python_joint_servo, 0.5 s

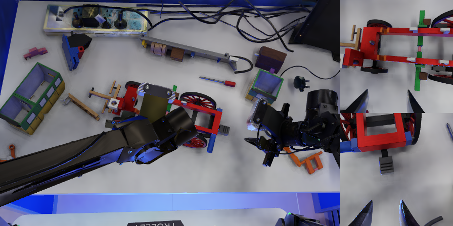R joints -13 77 42 -42 -40 -72, 255 -250 79, 27 59 -76, 89 -45 -2, 33. L joints -62 100 80 -54 -32 -42, 261 16 137, 54 5 -84, -20 -96 -19, 46. Camera -4 10 856, 38 -7 -92, -4 -100 6
right.servo_j([-0.225, 1.347, 0.732, -0.734, -0.701, -1.256])
right.gripper.move(0.033)
left.servo_j([-1.081, 1.750, 1.395, -0.939, -0.562, -0.734])
left.gripper.move(0.046)

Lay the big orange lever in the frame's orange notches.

right.servo_j([-0.360, 1.246, 0.711, -0.841, -0.549, -1.169])
right.gripper.move(0.034)
left.servo_j([-0.852, 1.645, 1.345, -0.901, -0.483, -0.620])
